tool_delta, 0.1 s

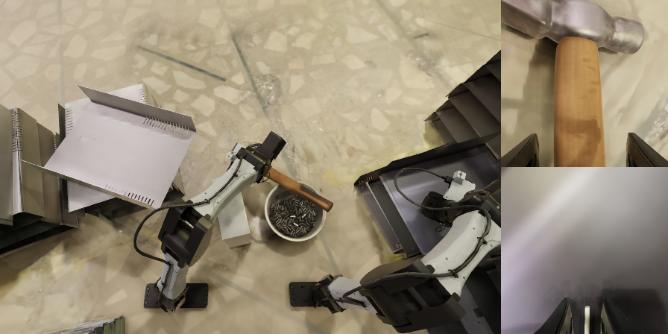R 511 701 172, 18 92 36, 87 1 -49, 22. L 15 794 349, -1 91 41, 51 -35 79, 58. Camera 881, -1 92 40, 100 1 0

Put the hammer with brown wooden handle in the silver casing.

R500500500500500500499 L502498526502501499501
